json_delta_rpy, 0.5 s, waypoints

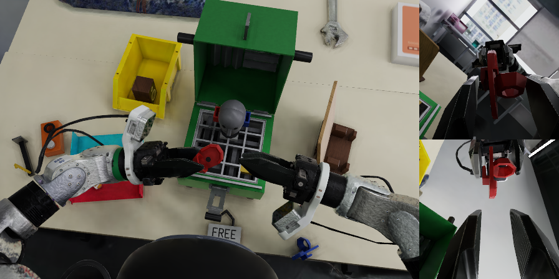R 252 -44 230, 25 97 -1, -60 16 78, 22. L 247 31 219, 7 -97 25, -69 14 71, 39. Camera 81 -3 683, 40 4 -92, 11 -99 0

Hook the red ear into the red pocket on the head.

{"right": {"position": {"x": 1.6, "y": -0.3, "z": 3.1}, "rotation": {"roll": -0.5, "pitch": -1.5, "yaw": -0.6}}, "left": {"position": {"x": 1.3, "y": -0.1, "z": 7.9}, "rotation": {"roll": -0.5, "pitch": -1.6, "yaw": -0.1}, "grip": 0.35}}
